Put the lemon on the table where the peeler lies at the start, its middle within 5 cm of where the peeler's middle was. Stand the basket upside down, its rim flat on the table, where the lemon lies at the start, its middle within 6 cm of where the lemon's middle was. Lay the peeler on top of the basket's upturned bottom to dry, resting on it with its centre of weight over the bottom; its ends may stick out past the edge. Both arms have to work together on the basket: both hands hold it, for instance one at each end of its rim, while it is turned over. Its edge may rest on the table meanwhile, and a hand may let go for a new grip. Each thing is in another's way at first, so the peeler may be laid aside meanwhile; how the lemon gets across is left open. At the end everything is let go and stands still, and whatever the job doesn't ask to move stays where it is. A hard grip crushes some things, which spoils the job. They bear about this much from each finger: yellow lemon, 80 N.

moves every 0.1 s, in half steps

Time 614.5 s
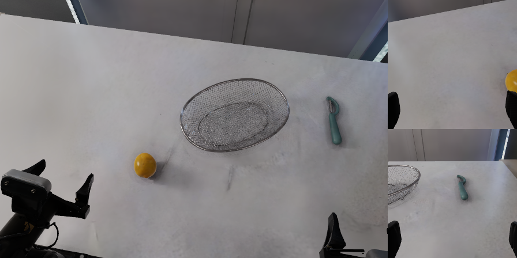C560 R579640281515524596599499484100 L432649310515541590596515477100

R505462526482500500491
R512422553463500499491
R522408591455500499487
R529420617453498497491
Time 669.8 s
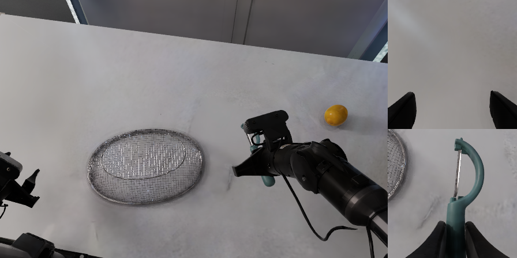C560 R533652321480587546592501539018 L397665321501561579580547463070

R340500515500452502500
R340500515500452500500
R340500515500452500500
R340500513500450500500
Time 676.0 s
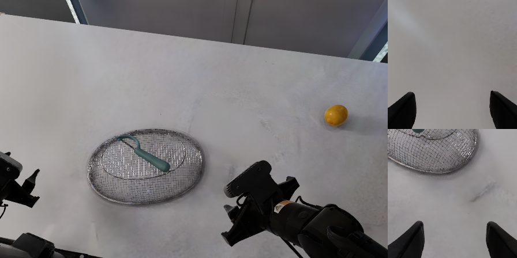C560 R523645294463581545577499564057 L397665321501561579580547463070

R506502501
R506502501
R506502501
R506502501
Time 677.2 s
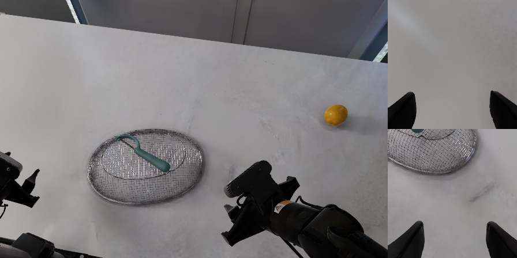C560 R523645294463581546577499564057 L397665321501561579580547463070

R504502501
R504502501
R504502499
R504502499
R504502501
R504500501
R504502499
R504502501
R504502501
hold
hold
R504500501
done
